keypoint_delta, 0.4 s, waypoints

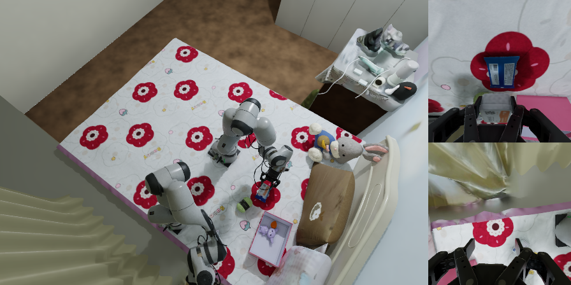R -38 1457 -138, 0 100 0, -71 0 70, 82. L 369 1618 371, -31 79 -53, 86 -1 -52, 59. Camera 1729, 0 91 41, 100 0 0

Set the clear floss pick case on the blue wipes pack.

R499497502499499503505500496 L514532501470501520538499476
